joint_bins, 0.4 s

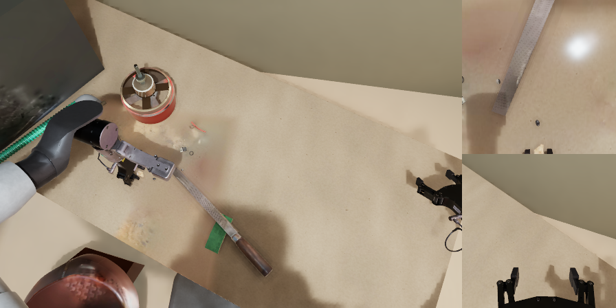R joints 0 29 33 -97 -7 41 66, 468 -426 134, 76 33 -56, 39 -92 -1, 71. L joints -84 57 111 -83 -13 8 -62, 421 310 13, -3 -13 -99, -97 25 0, 24. Camera 163 16 961, 34 5 -94, 14 -99 0

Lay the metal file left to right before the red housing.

128 128 128 128 128 128 128 255 113 130 124 107 127 134 111 91
